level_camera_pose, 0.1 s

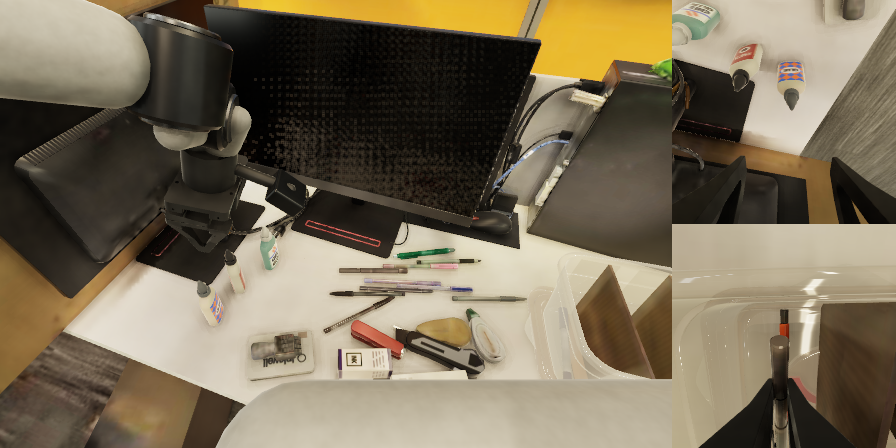R 517 440 167, -4 99 -14, -97 0 26, 8. L -164 319 299, -26 97 1, -3 0 -100, 55. Base. Camera 538, 0 72 69, 100 0 0
R629610292496599486403500526008 L459580325474597501497500400055 B500500500

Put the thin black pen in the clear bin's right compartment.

R629612292496599486403500525003 L459580325474597501497501400056
